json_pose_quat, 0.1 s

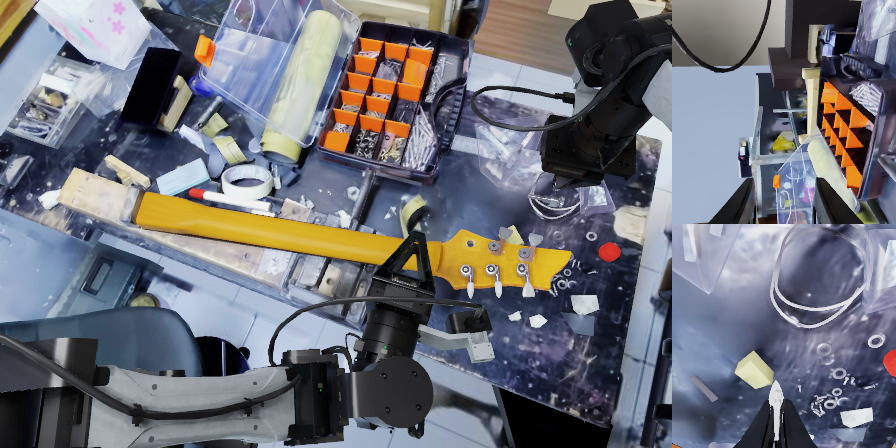R 393 -143 116, -7 6 -100, -5 -100 -6, 5. L 239 34 192, 99 -12 -10, -11 0 -99, 29. Camera 70 40 721, 32 16 -93, 20 -97 -10
{"right": {"position": [0.393, -0.143, 0.116], "rotation": [0.031, -0.999, 0.024, 0.037], "gripper": 0.005}, "left": {"position": [0.239, 0.034, 0.192], "rotation": [0.439, -0.497, 0.552, -0.505], "gripper": 0.029}}

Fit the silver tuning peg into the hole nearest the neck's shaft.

{"right": {"position": [0.383, -0.130, 0.133], "rotation": [0.057, -0.987, 0.144, 0.039], "gripper": 0.000}, "left": {"gripper": 0.030}}
